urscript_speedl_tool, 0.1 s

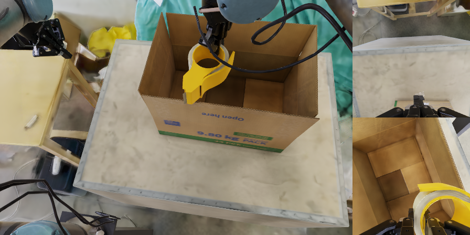R 57 494 401, 0 100 1, -53 1 -85, 16. L -369 573 466, 29 96 -6, 20 0 98, 1. Camera 889, -8 91 40, 100 8 0

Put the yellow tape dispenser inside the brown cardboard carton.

speedl(in_tool([0.025, -0.100, 0.006, -0.03, -0.03, -0.31]), a=5) # right
rq_move(255) # right
speedl(in_tool([0.000, 0.000, 0.000, 0.00, 0.00, 0.00]), a=5) # left
rq_move(255) # left
